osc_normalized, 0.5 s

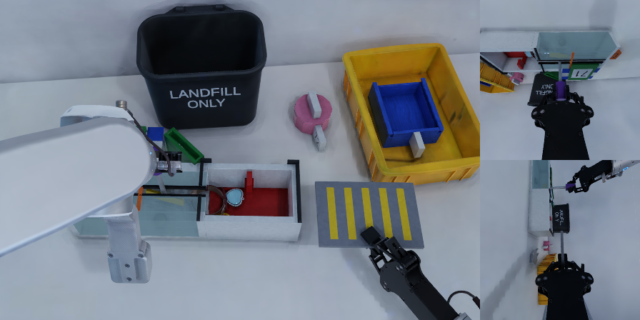R 454 -202 105, 85 53 1, -1 0 100, 6. L 554 79 156, 51 -4 -86, 6 100 0, 22. Camera 203 -19 744, 51 -2 -86, -4 -100 0

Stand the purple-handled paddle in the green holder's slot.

[0.000, 0.000, 0.000, 0.000, 0.000, 0.000, 1.00, -0.006, 0.024, -0.001, 0.001, 0.007, -0.544, 1.00]
